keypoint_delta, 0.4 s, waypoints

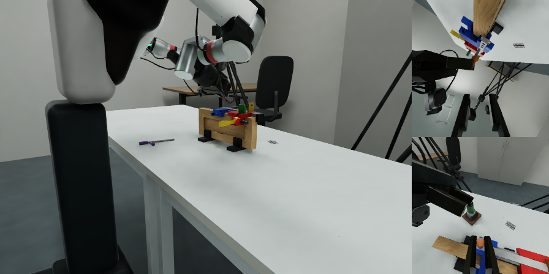R 68 130 1209, 54 37 76, 81 1 -59, 12. L 78 87 1275, 43 49 -76, 56 52 65, 27. Camera 328, 0 25 97, 100 0 0

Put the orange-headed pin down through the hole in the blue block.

R501515497512487496492487509 L500500500498497497502502503
